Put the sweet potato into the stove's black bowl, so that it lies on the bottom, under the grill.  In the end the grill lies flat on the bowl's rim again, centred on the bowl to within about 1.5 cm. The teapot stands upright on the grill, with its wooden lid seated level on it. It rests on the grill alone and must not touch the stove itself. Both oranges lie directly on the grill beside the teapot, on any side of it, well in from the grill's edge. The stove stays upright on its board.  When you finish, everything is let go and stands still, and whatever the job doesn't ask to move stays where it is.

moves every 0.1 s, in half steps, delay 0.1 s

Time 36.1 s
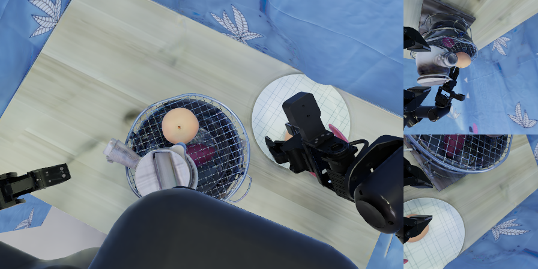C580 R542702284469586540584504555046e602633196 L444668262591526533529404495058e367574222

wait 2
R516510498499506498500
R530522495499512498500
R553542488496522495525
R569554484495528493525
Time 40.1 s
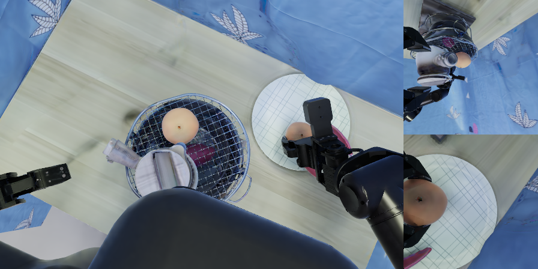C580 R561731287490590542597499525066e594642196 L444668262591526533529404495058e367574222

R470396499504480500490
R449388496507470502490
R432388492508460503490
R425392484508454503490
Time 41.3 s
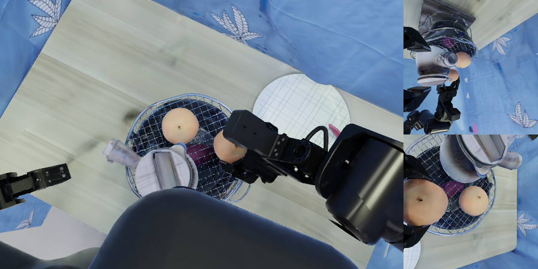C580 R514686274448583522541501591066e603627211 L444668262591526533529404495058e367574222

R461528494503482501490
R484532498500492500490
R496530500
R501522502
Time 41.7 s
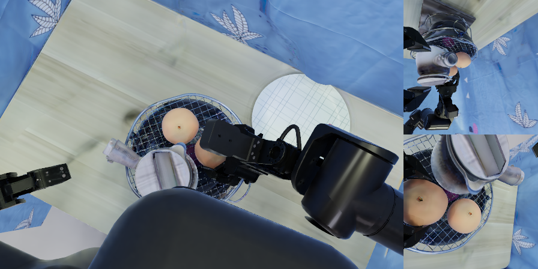C580 R507691273446582518531500595066e600628215 L444668262591526533529404495058e367574222

R500518500
R501510502
R500504500
hold
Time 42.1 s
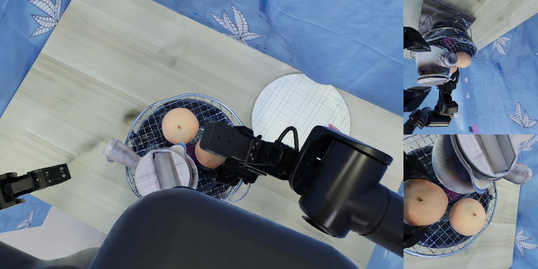C580 R507694273446582517531500595066e600629215 L444668262591526533529404495058e367574222

hold
R501500502502500499521
R501500502502500499521
R498500501500500500517
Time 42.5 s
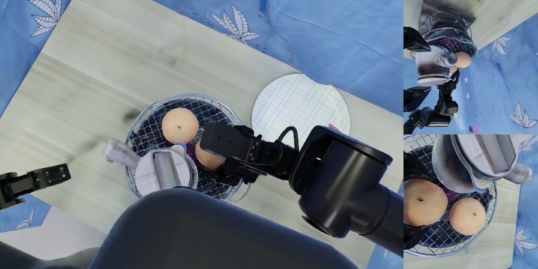C580 R507694273446582518531500595081e600629215 L444668262591526533529404495058e367574222

R500500500500500500505
hold
hold
hold
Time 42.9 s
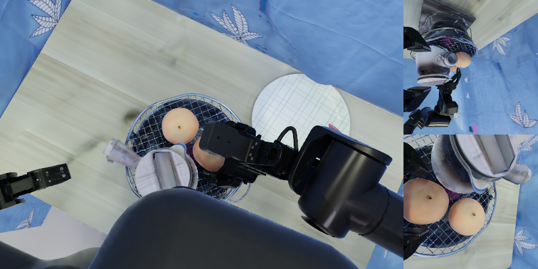C580 R506694273446582518531500595085e600629215 L444668262591526533529404495058e367574222

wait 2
R504490499
R506480498
R513460499
R517448500
R526436496505498507500
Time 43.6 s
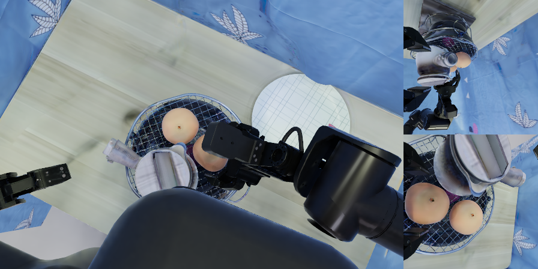C580 R508687272446582517531500595085e603626213 L444668262591526533529404495058e367574222

R533430491509494512500
R544438487510494513500
R547444484511492517500
R544462485510496513500
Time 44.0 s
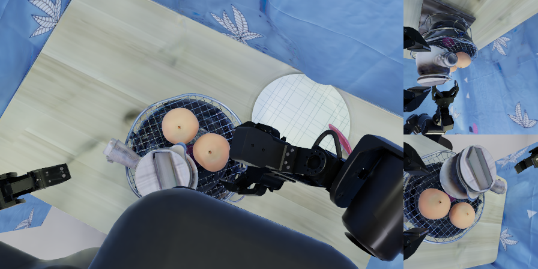C580 R514676269437576518526498596085e610619205 L444668262591526533529404495058e367574222

R534476489507498508500
R514488492504498505500
R506498500
hold
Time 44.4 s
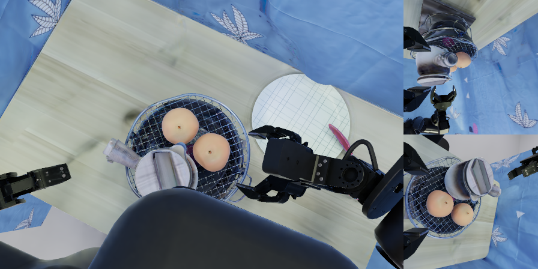C580 R519671267433571520525495597085e614613196 L444668262591526533529404495058e367574222

hold
hold
hold
hold
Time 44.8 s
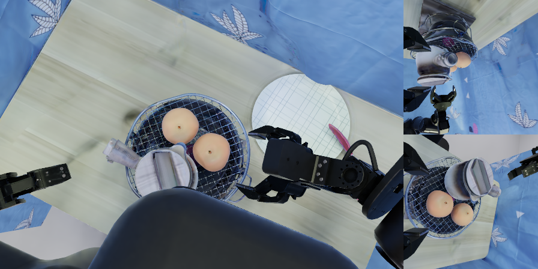C580 R519671267433571520525495597085e614613196 L444668262591526533529404495058e367574222

hold
hold
hold
hold
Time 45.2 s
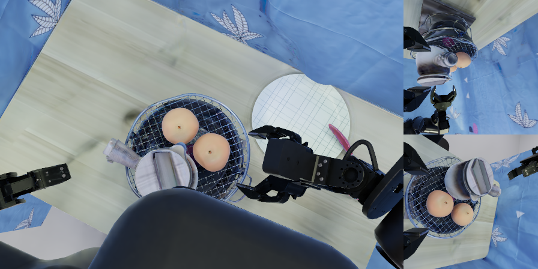C580 R519671267433571521525495597085e614613196 L444668262591526533529404495058e367574222

hold
hold
hold
hold
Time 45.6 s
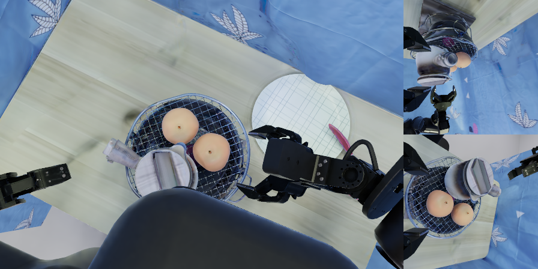C580 R519671267433571521525495597085e614613196 L444668262591526533529404495058e367574222

done
